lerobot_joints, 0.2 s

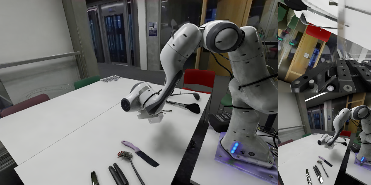R joints 35 25 -9 -118 -55 96 122, 510 7 206, 4 -93 -35, 91 18 -38, 3. Camera 90 750 657, 54 -73 -41, -81 -58 -5
{"j1.pos": 35.3, "j2.pos": 25.0, "j3.pos": -9.3, "j4.pos": -118.1, "j5.pos": -55.5, "j6.pos": 96.0, "j7.pos": 121.7, "grip.pos": 4}

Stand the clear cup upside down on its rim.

{"j1.pos": 34.3, "j2.pos": 26.8, "j3.pos": -8.1, "j4.pos": -113.6, "j5.pos": -50.4, "j6.pos": 89.2, "j7.pos": 106.6, "grip.pos": 0}
